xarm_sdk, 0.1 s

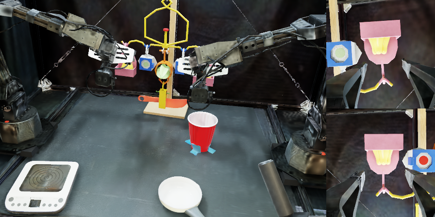R 164 -128 253, 86 -7 -51, 7 100 -3, 62. L 203 166 259, 85 -6 -52, 9 100 3, 54. Camera -808 -98 618, 88 9 -47, 12 -99 4
right.set_servo_cartesian([164.3, -127.7, 252.8, -176.8, 59.2, 179.0])
right.set_gripper_position(843)
left.set_servo_cartesian([203.3, 165.8, 258.6, 176.5, 58.4, 171.7])
left.set_gripper_position(736)

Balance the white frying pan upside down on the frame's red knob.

right.set_servo_cartesian([164.3, -127.8, 252.8, -176.7, 59.2, 179.0])
right.set_gripper_position(849)
left.set_servo_cartesian([200.1, 163.8, 264.9, 176.9, 58.4, 171.5])
left.set_gripper_position(746)
